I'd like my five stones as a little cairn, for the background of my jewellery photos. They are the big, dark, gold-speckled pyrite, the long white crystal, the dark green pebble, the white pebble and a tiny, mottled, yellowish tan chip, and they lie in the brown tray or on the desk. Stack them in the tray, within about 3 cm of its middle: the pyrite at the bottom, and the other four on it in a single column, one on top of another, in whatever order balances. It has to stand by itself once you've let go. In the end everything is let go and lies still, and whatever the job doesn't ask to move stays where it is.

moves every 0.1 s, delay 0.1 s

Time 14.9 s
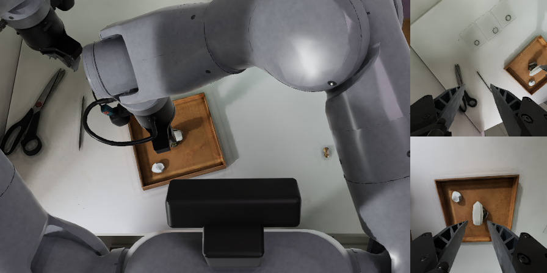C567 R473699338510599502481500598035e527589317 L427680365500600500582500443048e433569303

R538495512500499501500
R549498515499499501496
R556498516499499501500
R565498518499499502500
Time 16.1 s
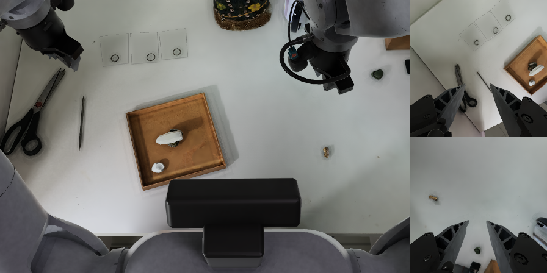C567 R548698361503600500468501595032e568579311 L427680365500600500582500443048e433569303

R557508516500500502500e519511501
R546511511e513512504
R540512509500500500500
R525510506
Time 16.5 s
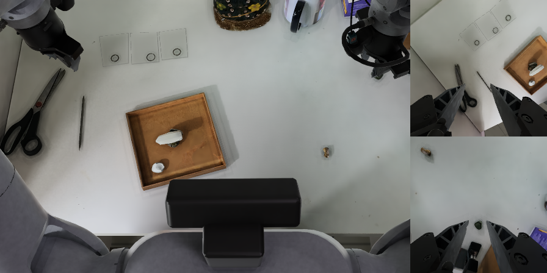C567 R569700367501600500466500594032e576583311 L427680365500600500582500443048e433569303

R516508503
R507504501
R503502500
hold
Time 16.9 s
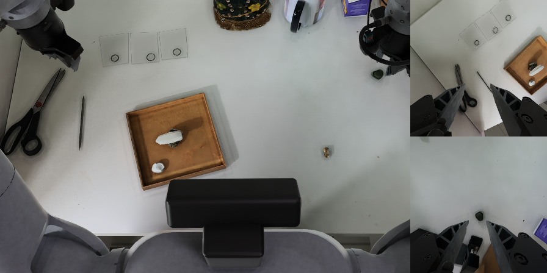C567 R575703369501600500466500594032e578585312 L427680365500600500582500443048e433569303

hold
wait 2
R500503499
R500505500
R500509501
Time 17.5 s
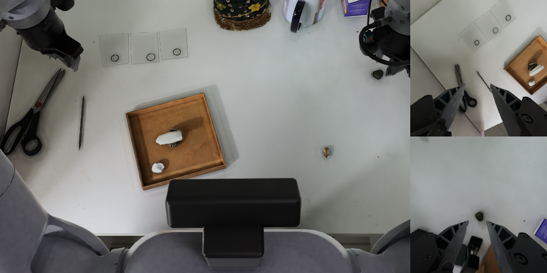C567 R575703368500600500466500594032e579586312 L427680365500600500582500443048e433569303

R499512501500501501500
R499514501
R499514502500501500500
R499511501
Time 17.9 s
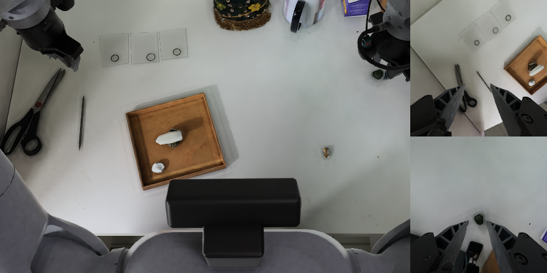C567 R576708369500600500467500594032e579589314 L427680365500600500582500443048e433569303

R498507500499501500500
R498504501
R498503501
R498501500500500500482
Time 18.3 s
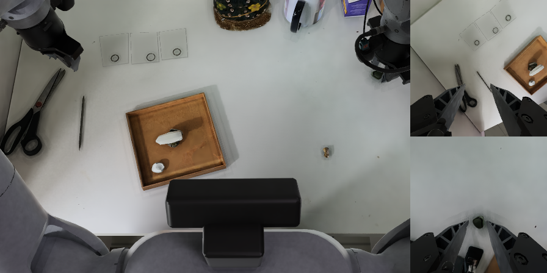C567 R575711369500600500468500595032e578591316 L427680365500600500582500443048e433569303

R499500500500500500482
R499499501500500500491
R499499501501500500495
R498500500500500500495
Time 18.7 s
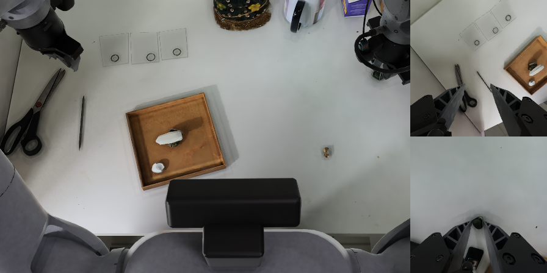C567 R575711369500600500469500595020e578591316 L427680365500600500582500443048e433569303

R499500500500500500495
R499499501500499500505
R500500500
hold
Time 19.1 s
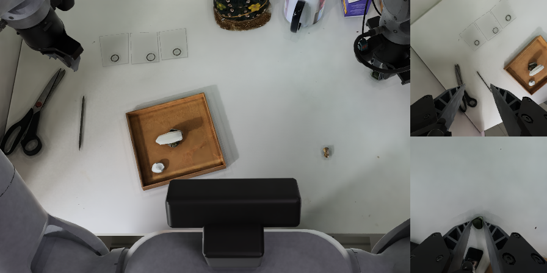C567 R575711369500600500468500595020e578591316 L427680365500600500582500443048e433569303

R500496500
R499492500
R494483498
R488477496
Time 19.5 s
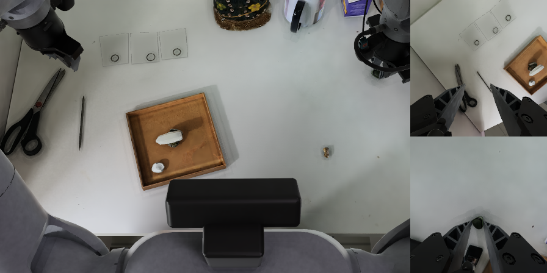C567 R575709369500600499468501595020e578589315 L427680365500600500582500443048e433569303

R478473495
R470473493
R460478489
R454483487
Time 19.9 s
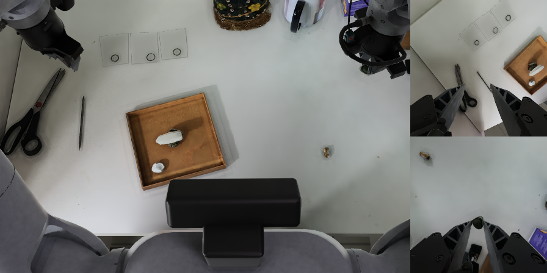C567 R565699366500600499469501595020e575582311 L427680365500600500582500443048e433569303

R446491484500499499500
R442496483
R436499480
R434499479e461492502
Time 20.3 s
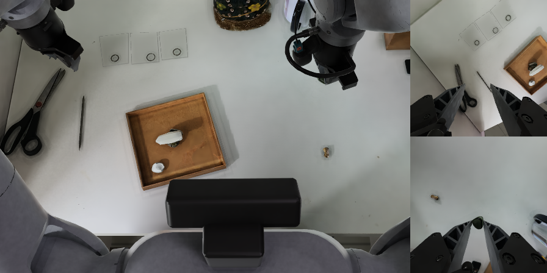C567 R542696359500600500470501595020e566577310 L427680365500600500582500443048e433569303

R432500478500498498500e457494502
R433500479501498497500
R432501479
R434502478
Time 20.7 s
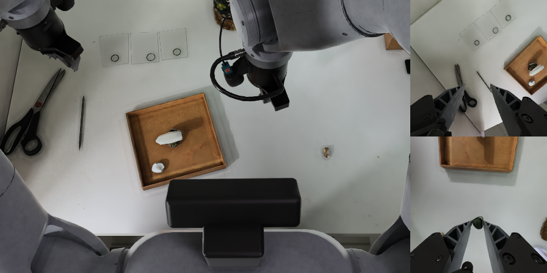C567 R514696351502600500470500595020e550576311 L427680365500600500582500443048e433569303

R437501480
R440502481500498499500e460509500
R447504484e464512501
R453507485
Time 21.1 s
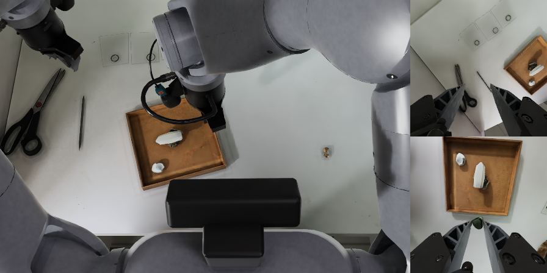C567 R489696343503600500470501595020e536579312 L427680365500600500582500443048e433569303

R462509488
R468510490500499499500
R478510493e492519510
R485510494e500518513
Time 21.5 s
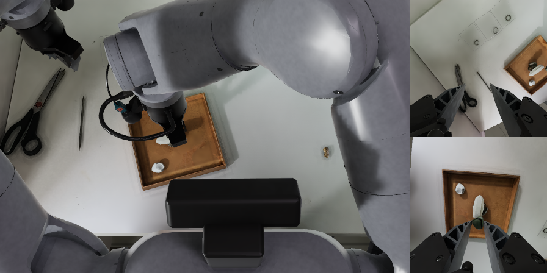C567 R475699339504600501469500595020e526584313 L427680365500600500582500443048e433569303

R492507496
R498504499
R500502501
Re504504504
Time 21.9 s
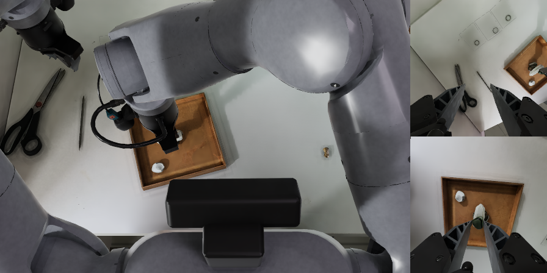C567 R472701338504600500469501595020e526588316 L427680365500600500582500443048e433569303

Re504504504
hold
hold
hold
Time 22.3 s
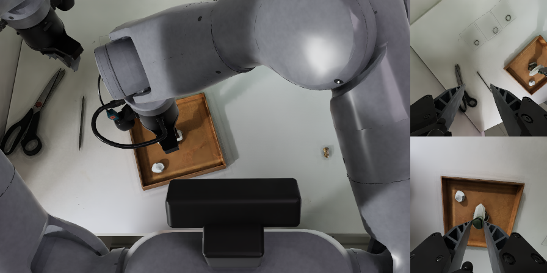C567 R472702338504600500469501595020e527589317 L427680365500600500582500443048e433569303

R500502500
R500503500
R500503500
R500503501
R501503501e505507506
R501502500e506507506
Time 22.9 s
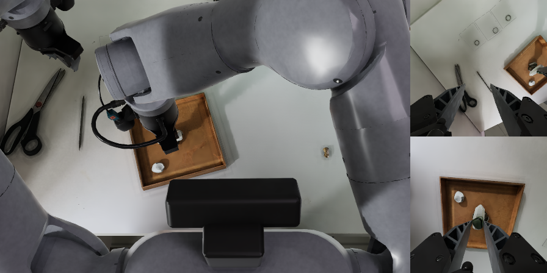C567 R472702338504600501468501595020e527590317 L427680365500600500582500443048e433569303

R499501498499500500514
R500501499500500500510
R500501500500500500505
hold
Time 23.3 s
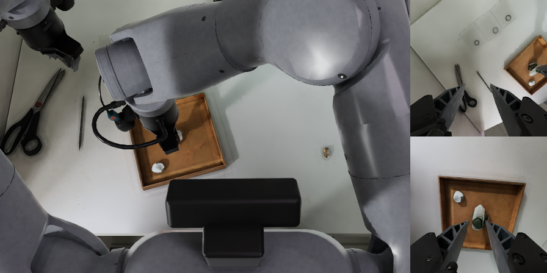C567 R472703338504600500469501595030e528591318 L427680365500600500582500443048e433569303

hold
hold
R500497500
R500494500
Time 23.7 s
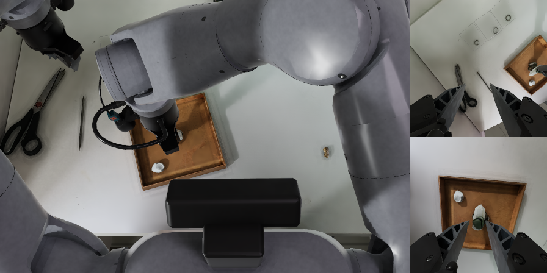C567 R472703338504600500468501595030e528591318 L427680365500600500582500443048e433569303

R499488500500499500500
R499484499500498500500
R496485494500491501500
R493487489500485502500
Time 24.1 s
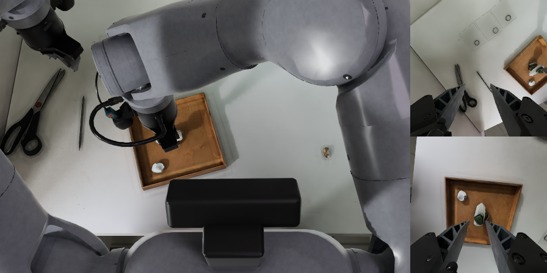C567 R472698337504600500465502594030e529588317 L427680365500600500582500443048e433569303

R491496483500481502500
R489504479500477501500e497502500
R490510477499476501500e495508503
R488514476498478502500
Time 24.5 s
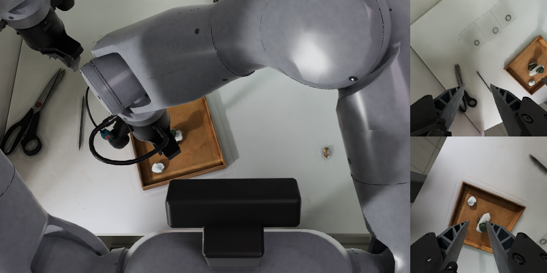C567 R468698331502600501439500579030e528587316 L427680365500600500582500443048e433569303

R493512482499484501500
R495509487499489500500
R497505494500495500500e501507505
R499502497e504506505
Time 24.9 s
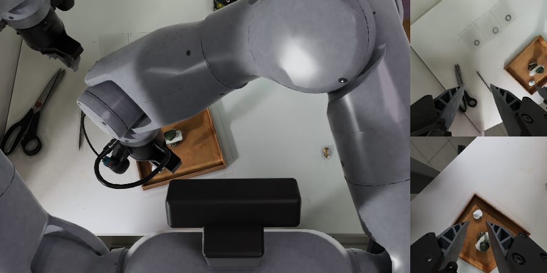C567 R465702325500600500424500565030e525589316 L427680365500600500582500443048e433569303

R499500497
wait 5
R500502500
R500505500
R500509501500501500505
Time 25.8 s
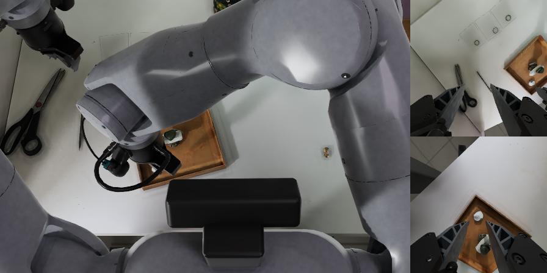C567 R465702324500600500423500564030e526591317 L427680365500600500582500443048e433569303

R500513501500501500505e503515509
R500514501e504518511
R499514498
R499510499
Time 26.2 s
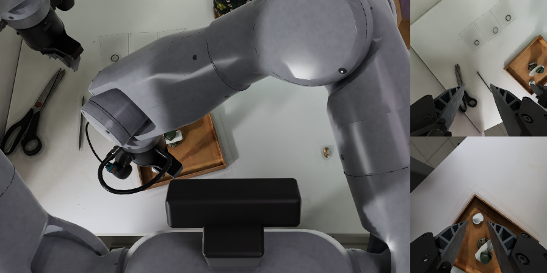C567 R465707325500600500424500565034e527595320 L427680365500600500582500443048e433569303

R500508500
R500505501e504510506
R500504501e506510506
R499501499499501501482
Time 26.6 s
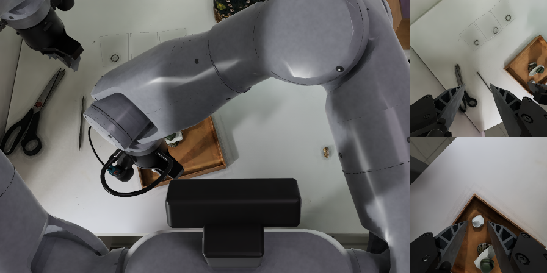C567 R465710325501600500424500565034e527598322 L427680365500600500582500443048e433569303

R499500500500501500482
R500500500500500500490
R499500499500500500495
R500500500500500500495
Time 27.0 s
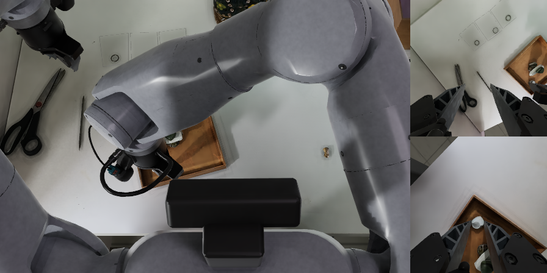C567 R465710325500600500424500565022e528600322 L427680365500600500582500443048e433569303

R500500500500500500495
R500496502500500500505
R501493503
R503486507
R504481510
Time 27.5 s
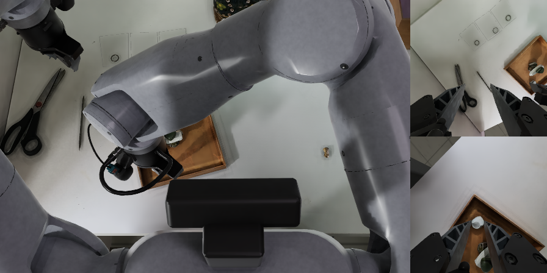C567 R466708325500600499424501565022e528598322 L427680365500600500582500443048e433569303

R505477513
R506476515501500499500
R507479517e510493500
R506483518500501499500e510496501
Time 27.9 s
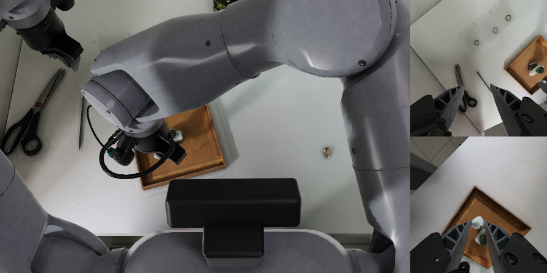C567 R468700329502600499424502564022e532594321 L427680365500600500582500443048e433569303

R506491516
R506498516
R508503513501500499500
R507505511
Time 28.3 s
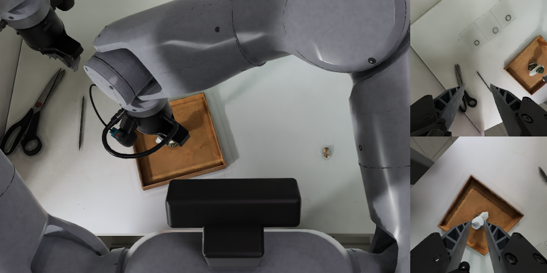C567 R470697335502600499424502565022e534593321 L427680365500600500582500443048e433569303

R505504507
R503503505
R502501503
R502501502
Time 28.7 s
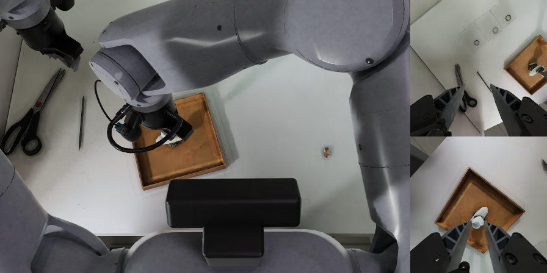C567 R471698337503600499424502565022e534594322 L427680365500600500582500443048e433569303

R501501502e502505503
R501501502
R500500500
hold
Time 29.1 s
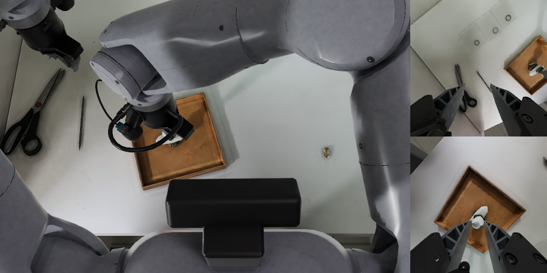C567 R472698338503600499424503565022e535595322 L427680365500600500582500443048e433569303

hold
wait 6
R500501499
R501503500499500499500
R500503500
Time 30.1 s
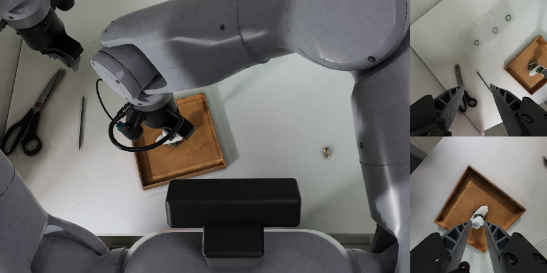C567 R472698338503600499424503565022e535595323 L427680365500600500582500443048e433569303

R500504500
R501503500
R501502501
R500501501501500500514
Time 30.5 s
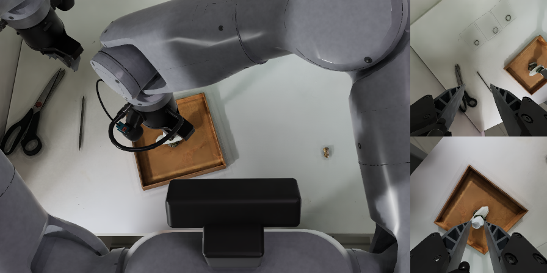C567 R472699338504600498424504565022e535596323 L427680365500600500582500443048e433569303

R500501501501500500510e503505503
R500501500500500500505e503505503
R499501498
hold
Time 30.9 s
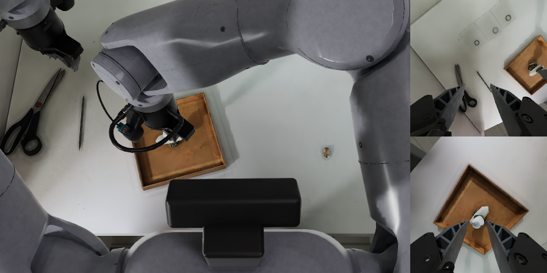C567 R472700338504600499424504565032e535597323 L427680365500600500582500443048e433569303

hold
hold
hold
hold
